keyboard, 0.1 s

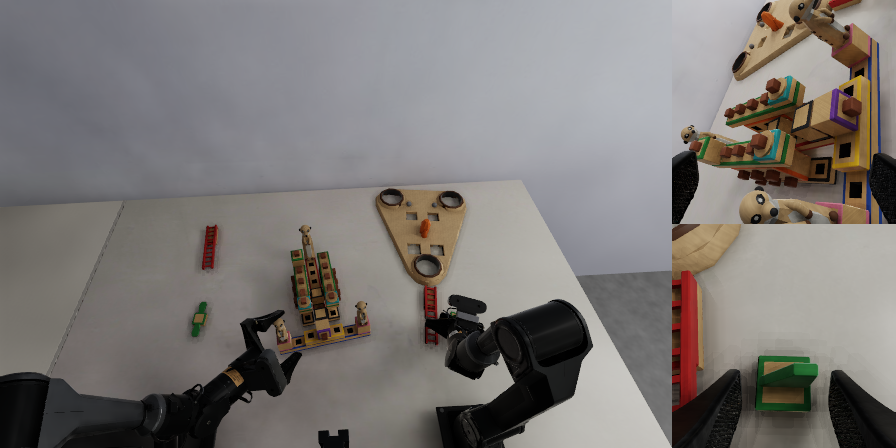R 288 860 354, 22 72 66, 95 -1 -31, 50. L -126 731 269, 59 36 72, 31 73 -61, 99. Camera 887, -2 79 62, 100 3 0

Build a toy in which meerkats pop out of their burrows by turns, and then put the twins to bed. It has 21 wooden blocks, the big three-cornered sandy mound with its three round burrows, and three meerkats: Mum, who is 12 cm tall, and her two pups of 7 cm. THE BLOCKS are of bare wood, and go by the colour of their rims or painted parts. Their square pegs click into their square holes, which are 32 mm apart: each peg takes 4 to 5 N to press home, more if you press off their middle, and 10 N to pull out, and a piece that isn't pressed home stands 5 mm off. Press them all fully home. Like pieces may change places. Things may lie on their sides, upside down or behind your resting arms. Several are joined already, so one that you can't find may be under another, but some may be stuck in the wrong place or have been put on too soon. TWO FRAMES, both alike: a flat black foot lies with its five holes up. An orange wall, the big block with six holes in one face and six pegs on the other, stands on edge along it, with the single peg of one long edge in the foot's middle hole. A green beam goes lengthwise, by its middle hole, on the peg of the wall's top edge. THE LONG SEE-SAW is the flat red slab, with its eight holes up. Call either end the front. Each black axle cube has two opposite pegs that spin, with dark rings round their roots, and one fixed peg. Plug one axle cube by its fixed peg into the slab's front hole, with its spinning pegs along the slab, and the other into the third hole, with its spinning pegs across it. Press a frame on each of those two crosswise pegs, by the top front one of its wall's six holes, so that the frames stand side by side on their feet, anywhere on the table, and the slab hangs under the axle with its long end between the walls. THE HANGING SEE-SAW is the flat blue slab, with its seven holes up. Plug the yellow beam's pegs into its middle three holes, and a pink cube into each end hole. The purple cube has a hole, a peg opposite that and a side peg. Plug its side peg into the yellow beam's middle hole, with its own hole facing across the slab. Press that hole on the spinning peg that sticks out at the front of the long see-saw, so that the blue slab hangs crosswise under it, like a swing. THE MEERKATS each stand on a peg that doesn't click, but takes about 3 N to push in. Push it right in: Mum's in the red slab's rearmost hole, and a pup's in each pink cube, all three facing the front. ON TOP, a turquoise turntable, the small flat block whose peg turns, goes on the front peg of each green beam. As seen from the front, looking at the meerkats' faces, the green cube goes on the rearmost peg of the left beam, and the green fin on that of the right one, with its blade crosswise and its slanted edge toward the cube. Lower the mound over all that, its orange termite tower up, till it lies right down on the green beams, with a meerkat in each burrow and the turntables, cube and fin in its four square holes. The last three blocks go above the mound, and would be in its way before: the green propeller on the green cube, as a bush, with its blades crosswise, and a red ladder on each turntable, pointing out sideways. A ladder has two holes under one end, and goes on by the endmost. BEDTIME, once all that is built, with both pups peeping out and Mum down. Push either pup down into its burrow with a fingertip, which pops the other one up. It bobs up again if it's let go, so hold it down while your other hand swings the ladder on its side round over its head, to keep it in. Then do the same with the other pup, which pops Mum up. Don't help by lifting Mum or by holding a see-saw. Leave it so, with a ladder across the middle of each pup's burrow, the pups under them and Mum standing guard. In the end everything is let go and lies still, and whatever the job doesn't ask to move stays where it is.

R> f1 w1
